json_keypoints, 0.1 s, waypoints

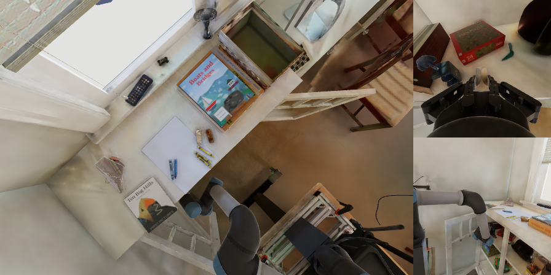R 730 353 54, 70 11 -70, 0 -99 -15, 30. Camera 714 58 1227, 5 -4 -100, -68 -73 0
{"arm": {"points": [645.8, 340.1, 138.7, 730.0, 378.0, 58.1, 730.0, 328.7, 50.4]}}

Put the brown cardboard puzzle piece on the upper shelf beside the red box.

{"arm": {"points": [656.6, 342.4, 124.8, 740.9, 365.5, 41.9, 740.9, 345.7, 38.9]}}
